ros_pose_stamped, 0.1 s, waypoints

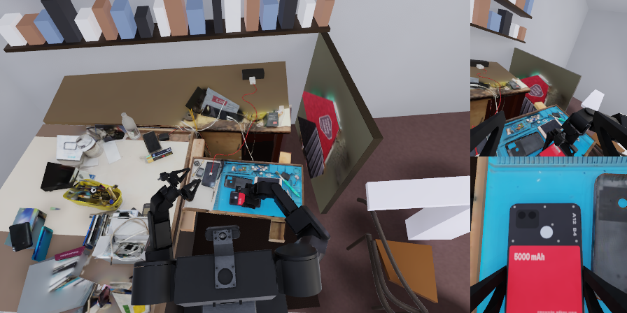R 429 -96 15, 16 49 -86, 98 -20 7, 76. L 417 125 316, 59 -79 15, -79 -52 33, 96. Camera -116 -31 1218, 56 -3 -83, -8 -100 -2
right_pose: {position: {x: 0.4290, y: -0.0964, z: 0.0147}, orientation: {x: -0.742, y: -0.614, z: -0.227, w: 0.143}}
right_gripper: {position: 0.0758}
left_pose: {position: {x: 0.4170, y: 0.1249, z: 0.3160}, orientation: {x: 0.623, y: -0.191, z: 0.611, w: 0.449}}
left_gripper: {position: 0.0957}

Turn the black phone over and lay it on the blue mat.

right_pose: {position: {x: 0.4274, y: -0.0928, z: 0.0122}, orientation: {x: -0.738, y: -0.618, z: -0.227, w: 0.147}}
right_gripper: {position: 0.0616}
left_pose: {position: {x: 0.4166, y: 0.1250, z: 0.3160}, orientation: {x: 0.623, y: -0.191, z: 0.612, w: 0.449}}
left_gripper: {position: 0.0964}
